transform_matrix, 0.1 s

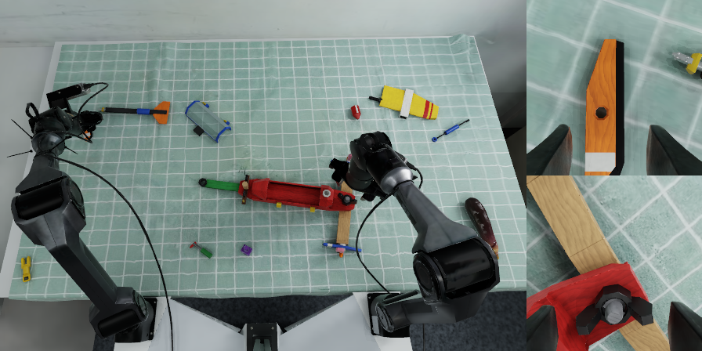R 283 -230 101, -2 -8 -100, -61 -79 7, 59. L 504 502 42, 45 16 -88, 34 -94 0, 39. Camera 6 0 928, 36 -1 -93, -2 -100 0
right matrix: 0.790 -0.612 -0.016 0.283 -0.612 -0.787 -0.082 -0.230 0.037 0.075 -0.997 0.101; gripper: 0.059
left matrix: 0.825 0.339 0.453 0.504 0.298 -0.941 0.161 0.502 0.481 0.002 -0.877 0.042; gripper: 0.039

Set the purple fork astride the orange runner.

right matrix: 0.791 -0.612 -0.017 0.283 -0.611 -0.787 -0.083 -0.230 0.038 0.076 -0.996 0.101
left matrix: 0.823 0.335 0.459 0.507 0.292 -0.942 0.165 0.504 0.487 -0.001 -0.873 0.040; gripper: 0.040
